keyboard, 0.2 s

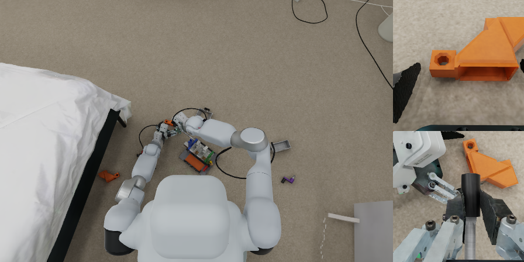R -121 1366 526, -40 86 31, 62 0 79, 19. L -175 1478 591, 29 50 82, 94 1 -34, 100. Camera 1495, 0 94 34, 100 0 0

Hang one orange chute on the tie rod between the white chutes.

R> x12 L> f1
